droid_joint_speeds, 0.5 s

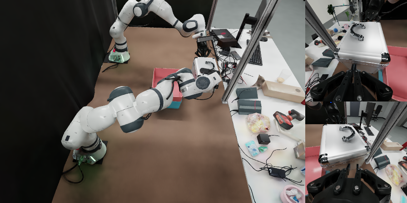R joints -11 46 49 -81 -3 153 -54, 755 -110 303, 34 65 -69, 93 -35 13, 25. L joints -10 36 -13 -77 -42 135 84, 752 153 303, 22 -69 -69, -97 -24 -7, 4. Camera 431 -981 1180, -5 62 -78, 100 8 0

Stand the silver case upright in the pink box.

[-0.24, -0.33, 0.20, -0.49, 0.16, 0.19, 0.05, 0.71, 0.07, -0.33, -0.09, -0.41, -0.11, 0.02, 0.11, 0.80]
